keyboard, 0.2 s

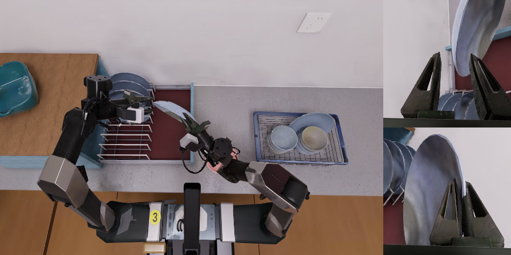R -23 691 325, -61 -14 78, 66 -64 40, 3. L -139 662 355, 77 51 38, -7 66 -75, 29. Camera 1025, 0 92 38, 100 -1 0

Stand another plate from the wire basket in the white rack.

R> x3 L> d10 f6 w6
